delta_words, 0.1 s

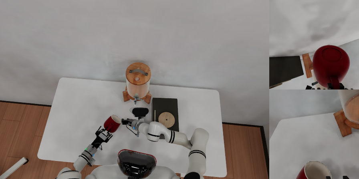R -54 1197 381, -45 78 44, 89 42 18, 28. L -165 1216 326, 53 23 82, -78 -25 57, 15. Camera 1361, 0 90 44, 100 0 0

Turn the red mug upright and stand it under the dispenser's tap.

R left 4 down 7 tipnear 3 ccw 1 tipleft 2 close 1 L right 0 tipaway 0 close 15
